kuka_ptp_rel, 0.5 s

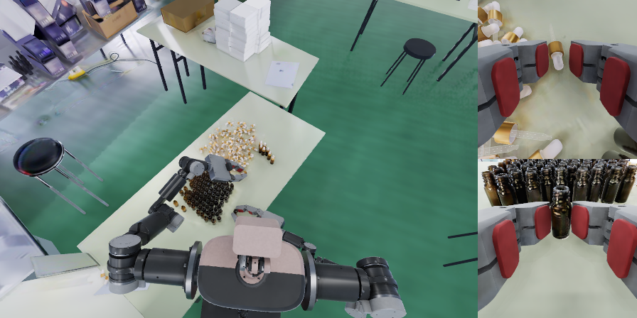R joints -107 79 -154 93 -50 -6 -139, 342 78 25, 43 84 -32, 89 -46 -2, 23. L joints -128 -99 121 -60 -40 60 42, 583 52 19, 30 -65 -70, -93 -37 -6, 30. Camera -89 38 1300, 51 3 -86, 8 -100 1

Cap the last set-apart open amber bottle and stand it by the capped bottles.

R: GRIP(22.6)
L: PTP_REL {A1 0.86, A2 0.12, A3 0.13, A4 -1.65, A5 0.81, A6 0.12, A7 -1.11}
L: GRIP(30.6)
